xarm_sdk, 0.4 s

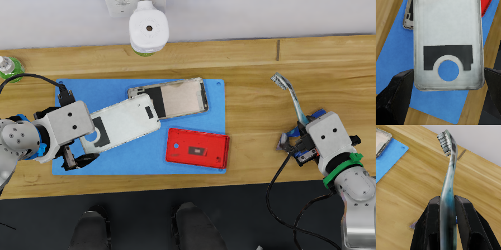R 286 -245 111, 73 29 -61, 50 -84 20, 14. L 257 133 111, 21 -54 -82, -92 -39 2, 69. Camera 144 9 864, 18 -6 -98, 1 -100 6
right.set_servo_cartesian([286.3, -244.7, 111.3, 161.7, -49.7, 45.0])
right.set_gripper_position(152)
left.set_servo_cartesian([257.0, 132.7, 110.9, 178.3, -35.2, -66.1])
left.set_gripper_position(733)

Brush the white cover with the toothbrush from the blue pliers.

right.set_servo_cartesian([289.8, -287.9, 64.7, 177.7, -48.9, 22.2])
right.set_gripper_position(0)
left.set_servo_cartesian([254.6, 140.7, 104.7, 178.8, -35.0, -69.4])
left.set_gripper_position(297)
